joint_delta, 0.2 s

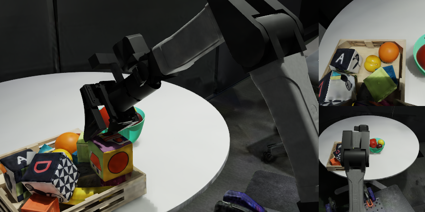R joints -24 124 87 -5 -20 2, 519 -166 135, 77 3 -64, -17 -95 -26, 74. Camera 41 496 577, 40 -81 -42, -90 -44 0

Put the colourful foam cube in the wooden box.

R499445566387499500500
